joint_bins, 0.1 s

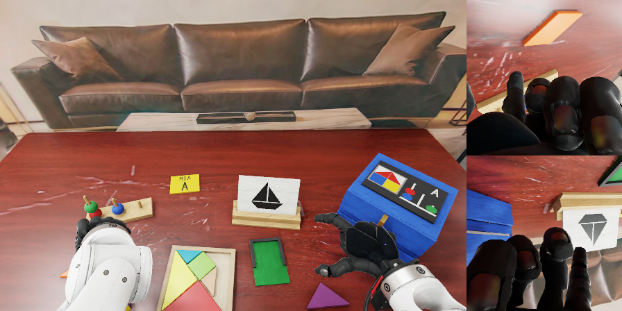R joints -108 -61 84 -104 -54 1 2, 427 -207 85, 10 66 -74, -96 26 10, 96, tips -93 -91 153, -74 -218 169, -30 -151 102, -14 -149 95, -3 -130 70. L joints 91 -83 -76 -103 121 21 -62, 433 260 56, 0 0 -100, 70 71 0, 52, tips -41 124 204, -20 179 196, -1 133 118, 2 131 100, 14 126 83. Camera 165 -9 616, 73 1 -68, 1 -100 0

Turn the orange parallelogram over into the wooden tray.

128 128 128 128 128 128 128 255 128 128 128 128 128 128 128 128 128 128 128 128 128 128 128 131 134 121 128 120 124 134 148 128 128 128 128 128 128 128 128 128 128 128 128 128 128 128
